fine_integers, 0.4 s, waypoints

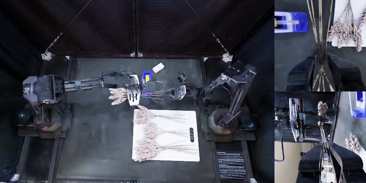R 131 -140 124, -4 100 4, 9 4 -100, 4. L 118 -6 122, 2 -24 -97, -100 -6 -1, 15. Camera -168 -18 971, 34 1 -94, 2 -100 0
13117,-13991,12358,-15300,-985,-405,363,11798,-638,12156,21619,-20397,2674,1522

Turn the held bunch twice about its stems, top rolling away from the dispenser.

12918,-13817,12507,-15198,-1364,-619,0,11850,-698,12134,21674,-20332,2649,5436
